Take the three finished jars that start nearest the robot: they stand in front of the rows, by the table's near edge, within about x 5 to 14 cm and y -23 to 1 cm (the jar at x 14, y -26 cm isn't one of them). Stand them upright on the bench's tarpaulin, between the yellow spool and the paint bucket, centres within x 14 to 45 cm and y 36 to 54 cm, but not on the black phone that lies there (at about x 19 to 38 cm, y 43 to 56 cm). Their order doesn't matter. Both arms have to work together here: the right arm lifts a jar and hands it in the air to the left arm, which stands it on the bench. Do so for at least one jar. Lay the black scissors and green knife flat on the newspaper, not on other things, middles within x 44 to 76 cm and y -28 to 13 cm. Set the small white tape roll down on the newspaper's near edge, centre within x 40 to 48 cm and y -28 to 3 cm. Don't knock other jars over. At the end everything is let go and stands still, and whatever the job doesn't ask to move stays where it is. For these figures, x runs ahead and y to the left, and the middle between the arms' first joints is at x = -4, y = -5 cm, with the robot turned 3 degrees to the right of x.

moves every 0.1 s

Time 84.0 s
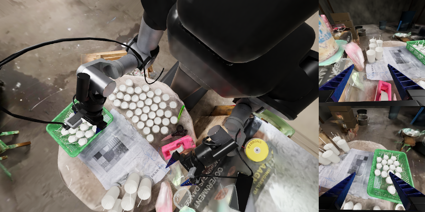C585 R413655239455559433417500556104e478643327 L517655181429528436434504575103e611646272

L500503508500506498463
L500506516500511495463
L502509521500514493476
L501509524501517493494e540477468
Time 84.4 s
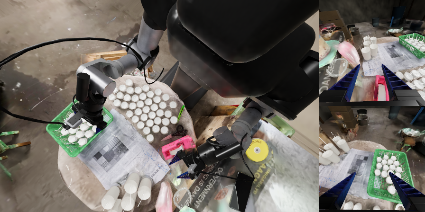C585 R413655239455559433417500556104e478643327 L517658188421534449448508585067e621642265

L502510525501517492500e539472464
L502511525500517492500
L501511526500518492500
L503512524500517492500
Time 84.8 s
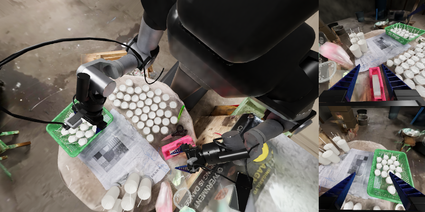C585 R413655239455559433417500556104e478643327 L517662198415543470472512595066e634629250

L502510524500517492500
L502510524501517492500
L502510524501517492500
L502511524500517492500
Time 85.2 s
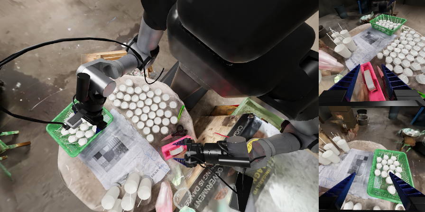C585 R413655239455559433417500556104e478643327 L518666209416553492499512599066e638617236

L501511524500517493500
L502510524500517493500
L502510523500517492500
L502511524500517492500
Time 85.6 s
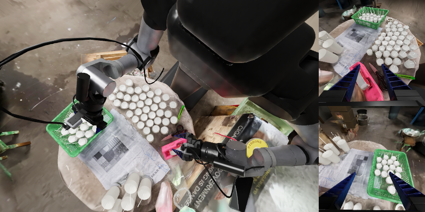C585 R413655239455559433417500556104e478643327 L519670220423562513525510596066e635609225

L502511524500517492500
L503511525500517492500
L503510526499517493500
L502511528499517493500
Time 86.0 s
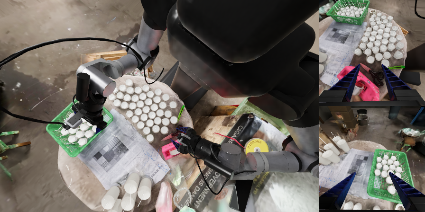C585 R413655239455559433417500556104e478643327 L521675231436571531549507587066e628610219

L502511530499517493500
L502511530499517493500
L503512531498517493500
L503512532496517493500
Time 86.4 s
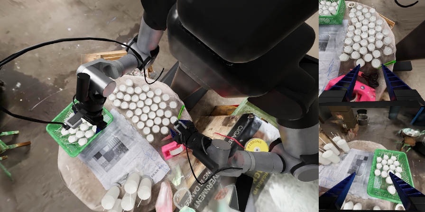C585 R413655239455559433417500556104e478643327 L522680243454578543570502572066e619614215

L502507520498510496500
L502506522498509497500
L505511528495512496500
L503508528496511497500
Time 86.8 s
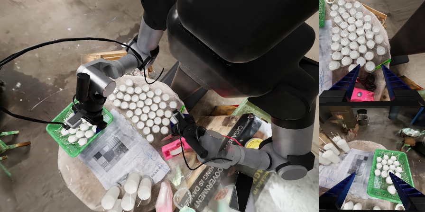C585 R413655239455559433417500556104e478643327 L524684253465582545580501560066e611619214

L504509526497510497500
L504511526496510497500
L504509526496510497500
L502506518497507498500
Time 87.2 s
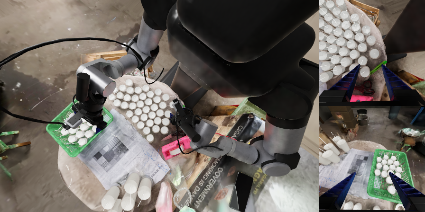C585 R413655239455559433417500556104e478643327 L525688263475586544587501549066e605624215

L501508512498504499500
L501510508499503499500
L502510506500503499500
L501508504499502499500
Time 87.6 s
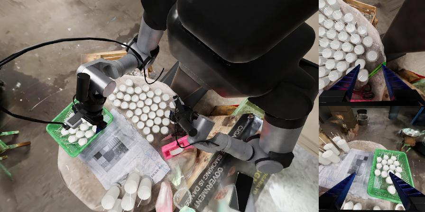C585 R413655239455559433417500556104e478643327 L526692266478587544589500545066e602626217

L500507504
L500506504499501499500
L501507504499502499500
L501507504
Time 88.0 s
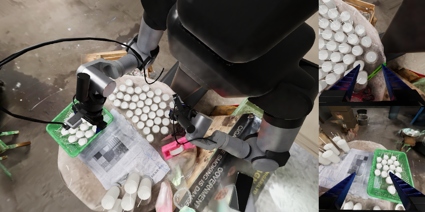C585 R413655239455559433417500556104e478643327 L526694268479588543590500543066e601627218

L501505502
L500502501
hold
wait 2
L497510507
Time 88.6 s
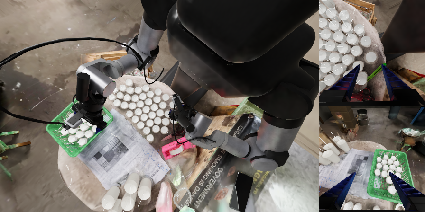C585 R413655239455559433417500556104e478643327 L526696268479588542590500543066e600628218

L493520514
L495521515
L497518510
L498514506
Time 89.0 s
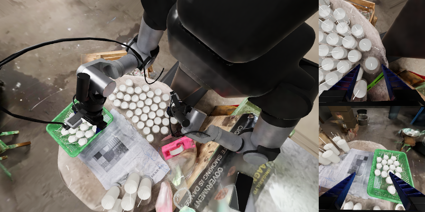C585 R413655239455559433417500556104e478643327 L523703273480588543590500543066e598633222

L499511506
L499508504
L500505503
L500503501500500500460
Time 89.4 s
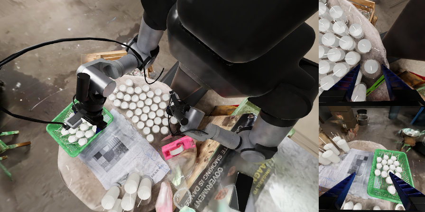C585 R413655239455559433417500556104e478643327 L523706274480588543590500543059e597634224

L500501501500500500460
L500500500500500500460
L500500500500500500460
L500500500500500500460
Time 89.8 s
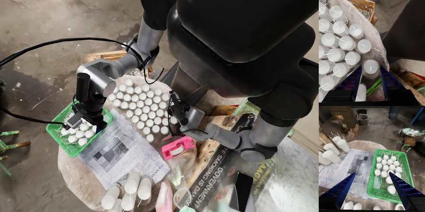C585 R413655239455559433417500556104e478643327 L523706274480588543590500543050e597634224

L500500500500500500460
L500490500
L500479500
L498463499
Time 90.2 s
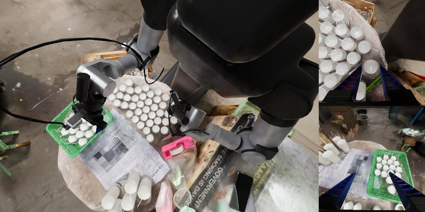C585 R413655239455559433417500556104e478643327 L524700275480588543590499543050e596633222

L498455499
L497456499
L498462499
L499479499
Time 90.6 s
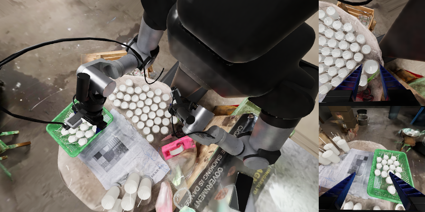C585 R413655239455559433417500556104e478643327 L523685275480588543590500543050e594630219

L498493499
hold
hold
hold
R512505507503500498460 L503493486500494500490
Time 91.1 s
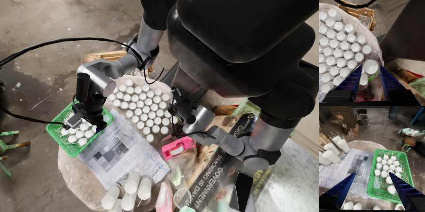C585 R414655239455560434417500556097e478643327 L523684273479588542590500544050e595629218

R524509514507501495460 L507488474501488501490
R530511516508501494470e494500512 L509486468501486502490
R529510516507500495489e489498516 L509486469501486501490
R524510515507499496500 L507488473501488501490
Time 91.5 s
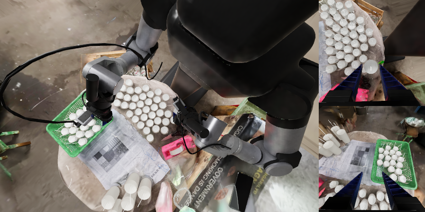C585 R425659246460570441418501557061e477643331 L527678261470587539580500561050e607622215

R526509514507500495500 L507488473501488501490
R529510516508501494500e492497508 L509487470501486501490
R526509514507500495500e487496511 L508488473500488501490
R524509515507499496500 L508488474500488501490
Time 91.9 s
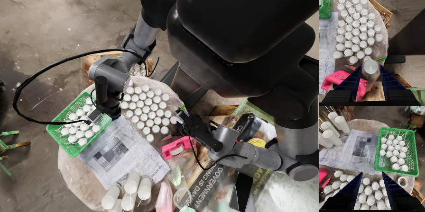C585 R435663252465579450418501558061e474642333 L530673250462586534567501574050e618614215

R528511516508500495500 L508487471501486502490
R526510514507500495500e492497505 L508489473501488501490
R526509514507500495500e474487514 L510489474501488500490
R527509517508500495500 L511487470501486501490
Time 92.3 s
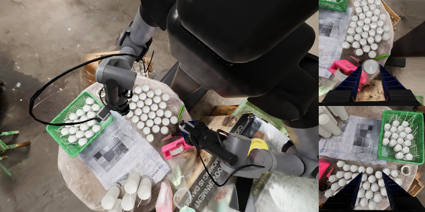C585 R447668259472587459420502559061e469639336 L533668239455585527552500585050e627605216

R524508514507499496500 L511489473500488501490
R524508514507499497500e468475507 L513490475500488500490
R528510516508500496500e469474503 L515489474500486500490
R523508514507499496500 L514490476500488500490
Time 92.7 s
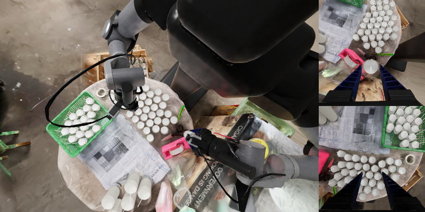C585 R458672265478592469420501560061e456630340 L538663228450585519536500593050e636595220

R524508514507499496500 L516490478501488499490
R528510516508500495500e484483494 L519490475500486499490
R524508514507500496500 L518491477500487500490
R524508513506501496500 L520491480500488499490
